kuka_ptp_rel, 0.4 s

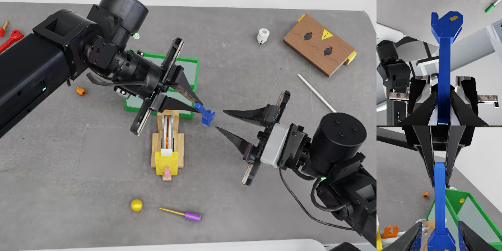R joints 23 50 26 13 -35 -30, 255 -99 224, 52 84 -17, 82 -44 36, 28. L joints -33 104 99 -56 52 -99, 274 -44 248, -20 -82 -53, 83 -43 35, 10. Camera 1 4 704, 46 -7 -89, -4 -100 5

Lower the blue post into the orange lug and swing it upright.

R: PTP_REL {A1 3.43, A2 5.94, A3 1.50, A4 4.97, A5 3.43, A6 0.68}
R: GRIP(28.3)
L: GRIP(0.0)
